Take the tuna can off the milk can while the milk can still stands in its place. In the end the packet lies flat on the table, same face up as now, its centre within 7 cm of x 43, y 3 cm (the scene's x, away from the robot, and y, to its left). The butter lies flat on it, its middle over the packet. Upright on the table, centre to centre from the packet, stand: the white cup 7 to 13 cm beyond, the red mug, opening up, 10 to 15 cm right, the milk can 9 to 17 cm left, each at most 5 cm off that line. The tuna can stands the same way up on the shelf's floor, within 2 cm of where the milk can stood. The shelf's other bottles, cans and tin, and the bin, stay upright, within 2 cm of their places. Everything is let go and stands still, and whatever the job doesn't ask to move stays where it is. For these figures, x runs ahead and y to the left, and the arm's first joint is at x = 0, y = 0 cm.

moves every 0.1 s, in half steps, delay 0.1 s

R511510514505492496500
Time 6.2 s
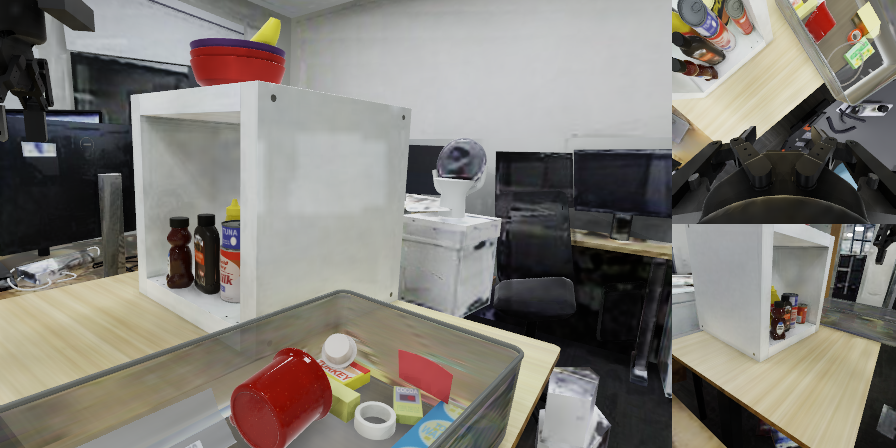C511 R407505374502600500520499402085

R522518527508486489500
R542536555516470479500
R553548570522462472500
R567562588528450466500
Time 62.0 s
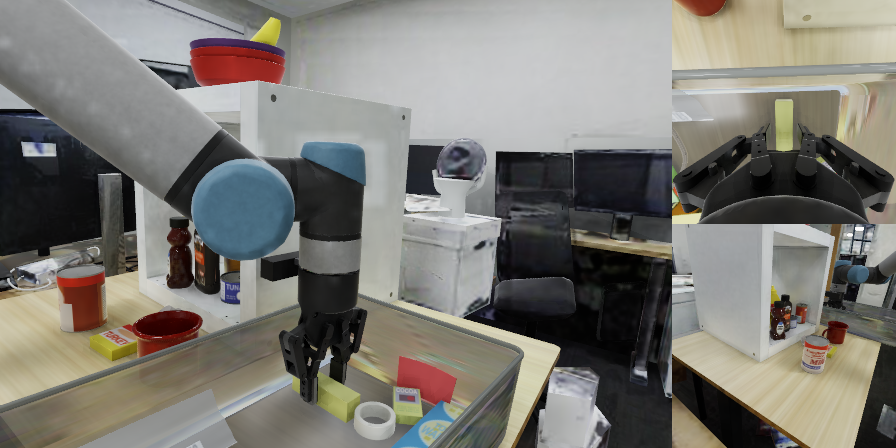C511 R499579372500600500569501573034

R502498499500500500473
R502496499502500499476
R500498500502500499476
R502498499500500500476
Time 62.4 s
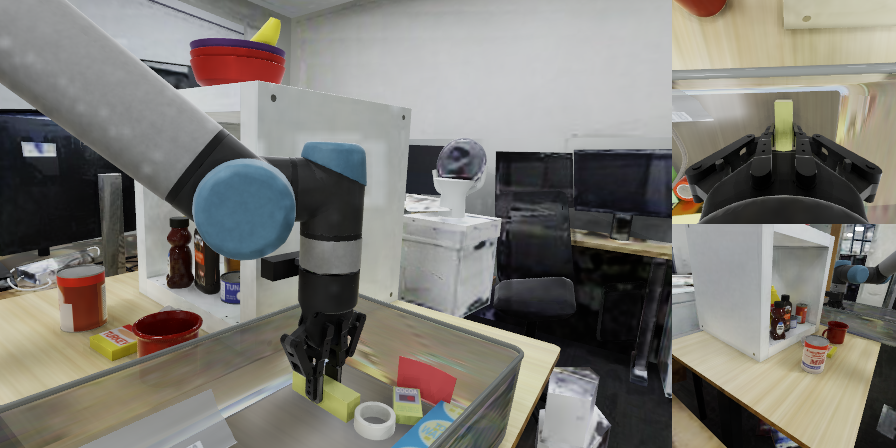C511 R499579372500600500568500573024

hold
hold
hold
hold
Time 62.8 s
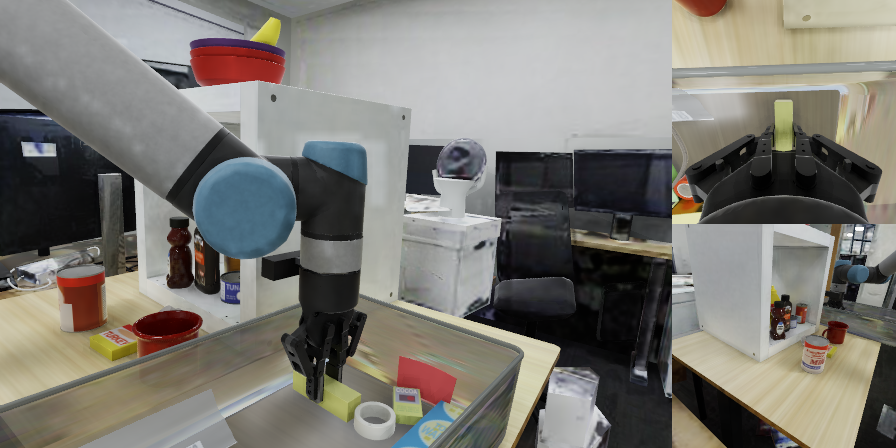C511 R499578372500600500569501573024

R498478501
R500456500
R495418494
R491398486
R475378466
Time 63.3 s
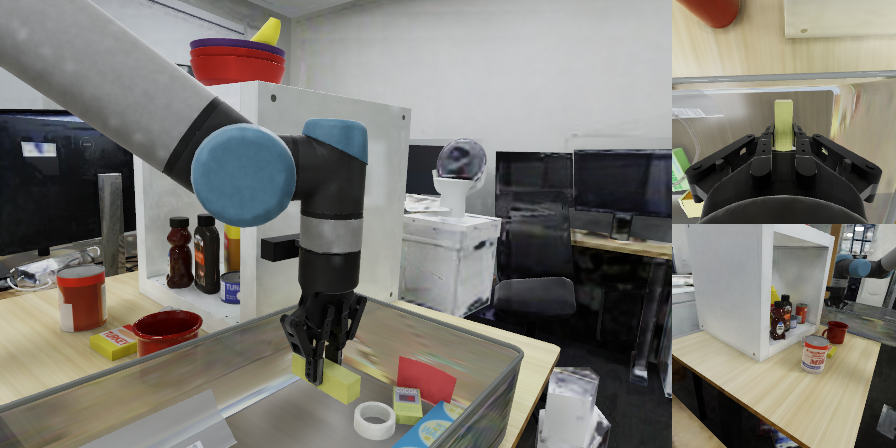C511 R498570371499600500568501573024

R465374450
R435384458502508499490
R412400478502514499490
R386446521500522500490
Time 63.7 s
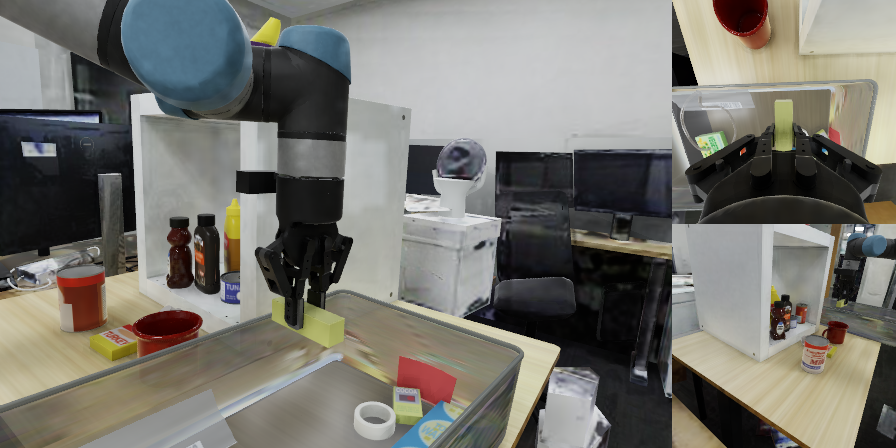C511 R490549365499600500570500571024

R377480548500526500490
R373510572500526500490
R374510574500522500490
R375512578500512500490
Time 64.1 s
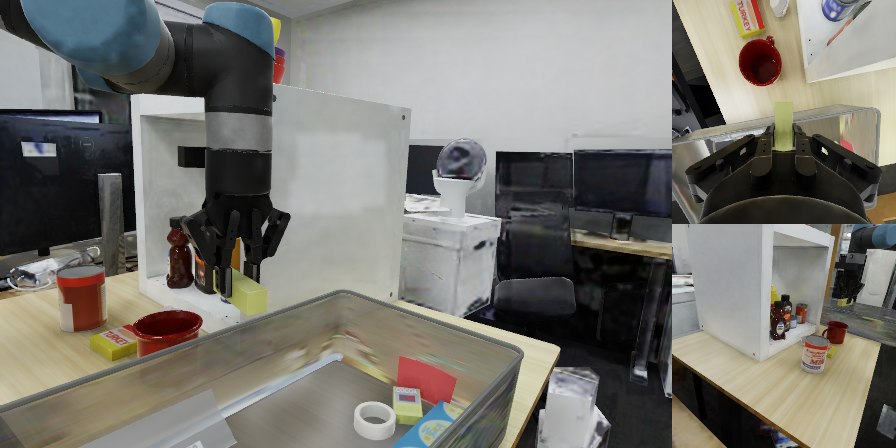C511 R469545373500600500580500560024

R374510576500508500490
R376510575
R374508576
R377514577
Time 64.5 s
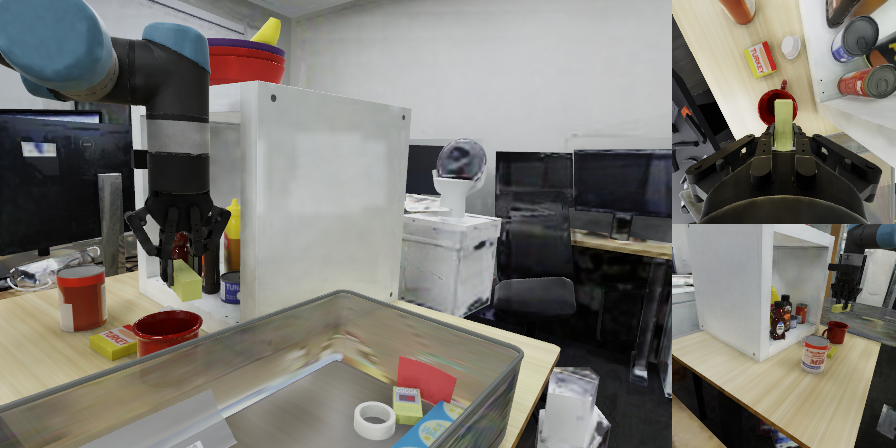C511 R446547386499600500583500556024

R380520573
R398542565
R411560556
R439582540
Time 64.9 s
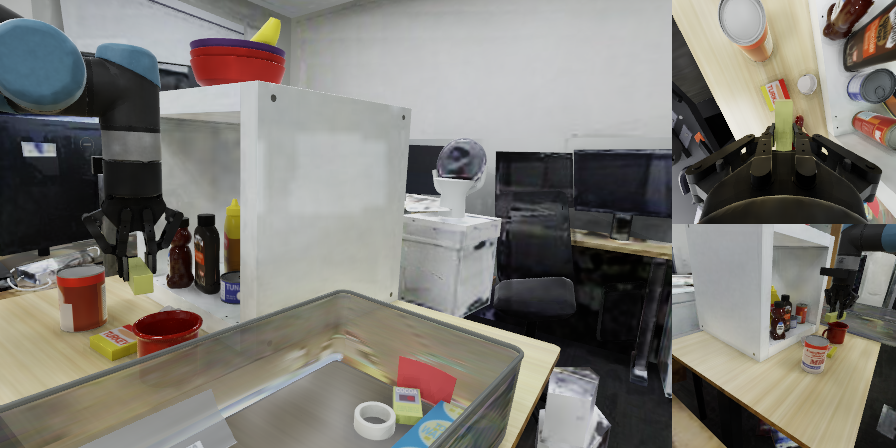C511 R426552399500600500583500556024

R454592529
R475586517
R479574512
R489554505
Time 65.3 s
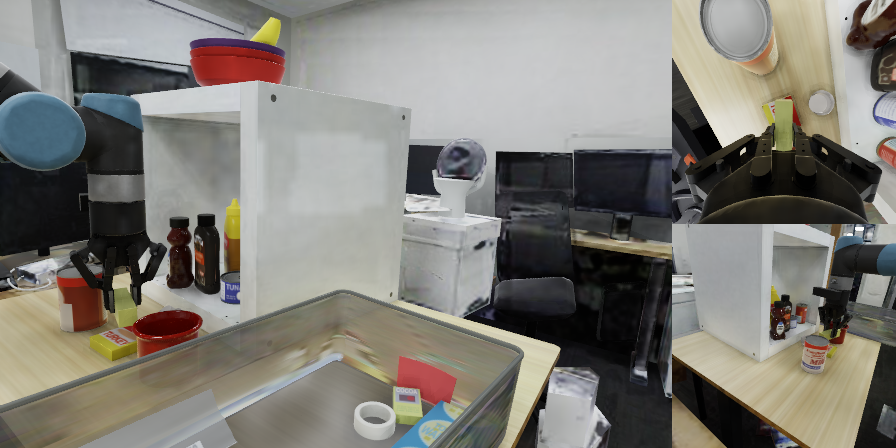C511 R419567404500600500583500556024

R492544502
R498524501
R498512501
hold
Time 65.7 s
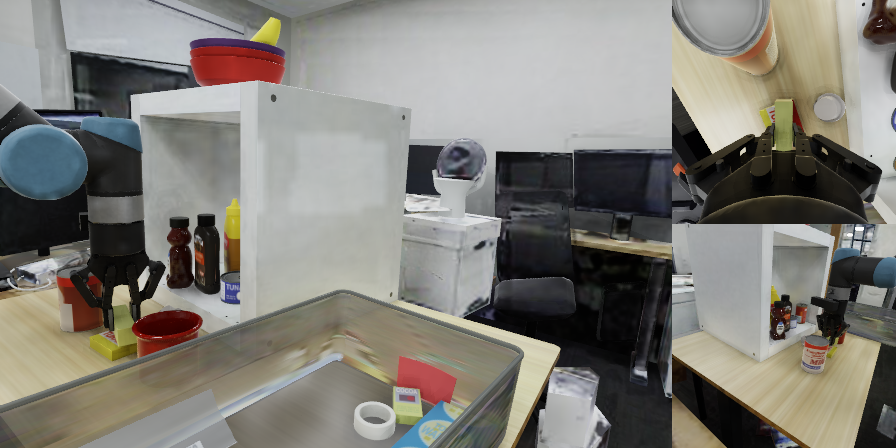C511 R418573405500600500583500556024

hold
hold
R498502501500500500521
R500500500500500500521
R500500500500500500521
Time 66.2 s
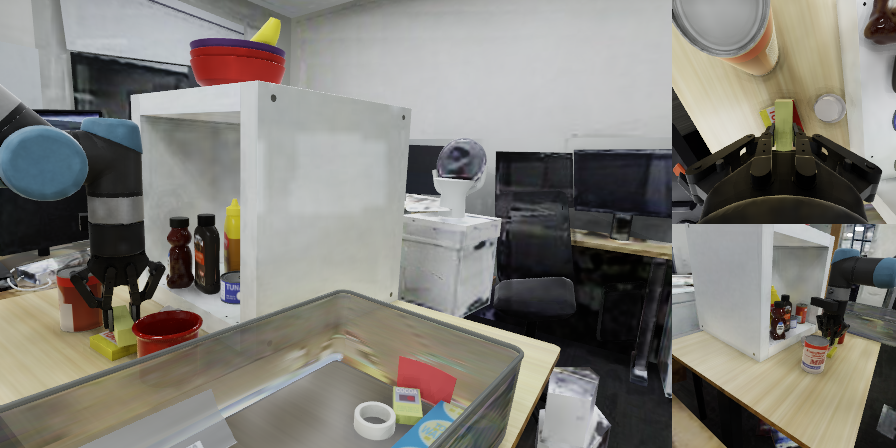C511 R418574405500600500583500556028

R499500498498500501513
hold
hold
hold
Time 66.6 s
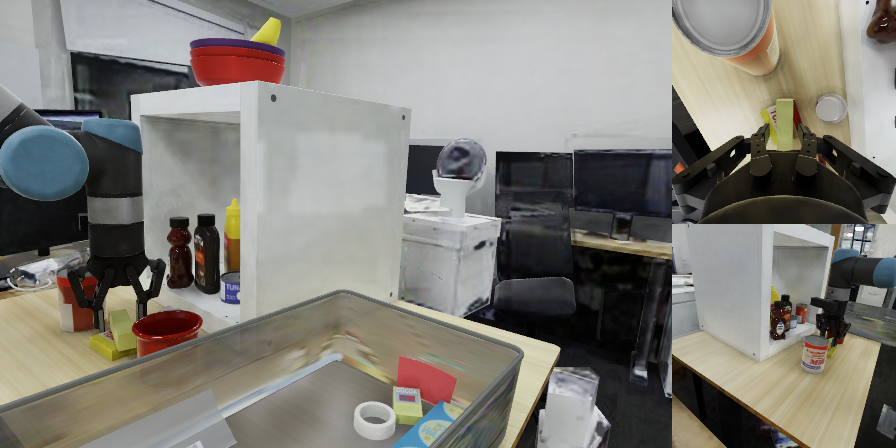C511 R418574405499600500583501556045

hold
R501476502
R501454502
R497414495
R492392488
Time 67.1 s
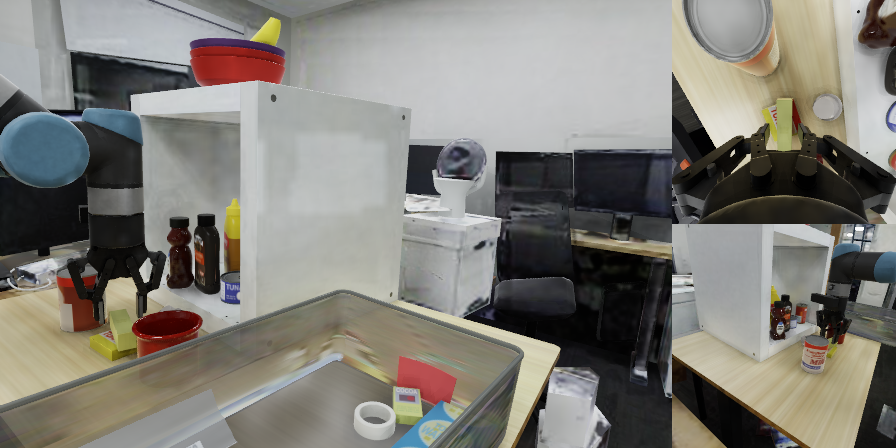C511 R418569405499600499583501556045

R483378473
R476384465
R477414467
R483438475
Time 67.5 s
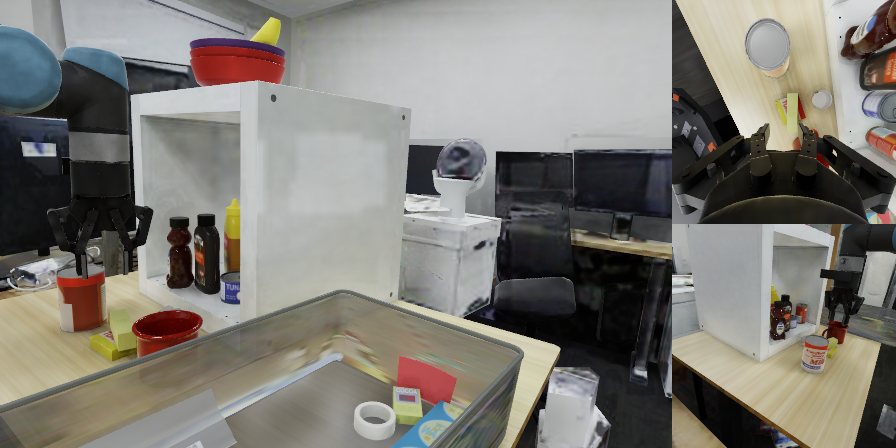C511 R414549400499600499583501556045

R494470487
R498484492
R504496498
hold
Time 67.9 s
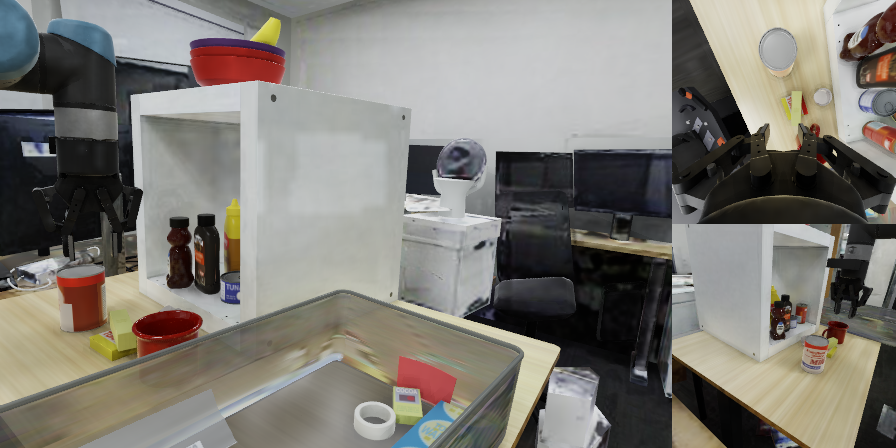C511 R412544398499600500583501556045

hold
hold
hold
hold
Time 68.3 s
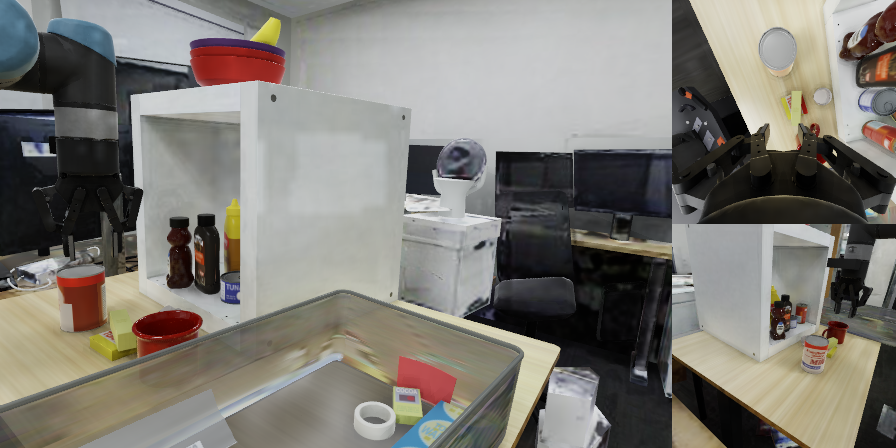C511 R413544398499600500583501556045

hold
hold
hold
hold
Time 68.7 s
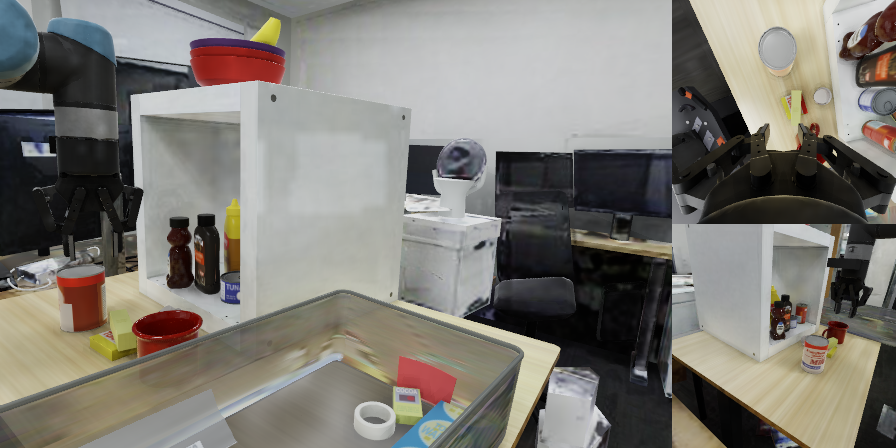C511 R413544398499600500583501556045

hold
hold
hold
hold
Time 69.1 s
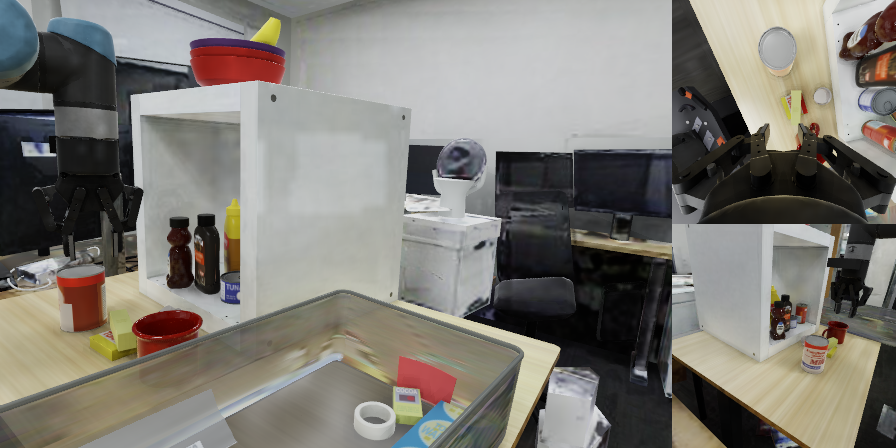C511 R413544398499600500583501556045

done
